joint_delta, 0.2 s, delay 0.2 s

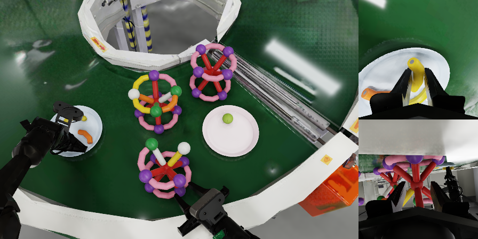R joints 68 89 -11 33 -53 -1, 212 -38 76, 72 59 -37, -60 79 11, 42. L joints -7 105 -65 26 41 1, 399 329 31, 32 27 -91, 32 87 38, 19. Camera 52 -24 838, 44 -2 -90, -6 -100 -1

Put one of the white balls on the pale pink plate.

R498505507498510503501 L482462490479530515514
